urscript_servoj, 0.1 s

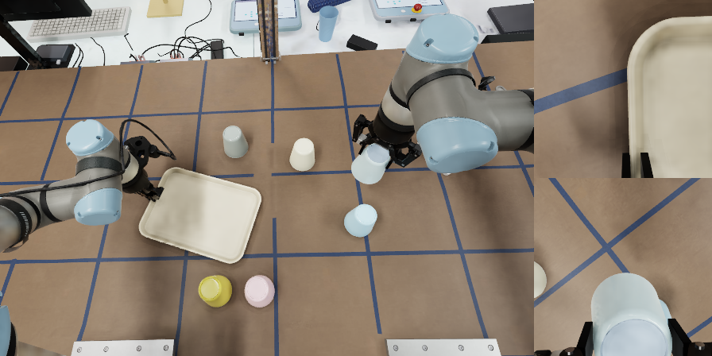R joints 90 -87 107 -110 -90 36, 491 -241 208, 0 0 -100, -59 -81 0, 61. L joints -77 -107 -124 -40 91 31, 487 345 25, -1 0 -100, -31 -95 0, 9. Camera 181 -22 795, 42 4 -91, -2 -100 -5
servoj([1.5782, -1.5204, 1.8734, -1.9281, -1.5716, 0.6351]) # right
rq_move(77) # right
servoj([-1.3512, -1.8656, -2.1572, -0.7036, 1.5805, 0.5361]) # left
rq_move(228) # left

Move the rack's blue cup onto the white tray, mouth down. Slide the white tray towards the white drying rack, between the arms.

servoj([1.6188, -1.5165, 1.8814, -1.9403, -1.5712, 0.7453]) # right
rq_move(195) # right
servoj([-1.4014, -1.8637, -2.1578, -0.7023, 1.5786, 0.4869]) # left
rq_move(255) # left
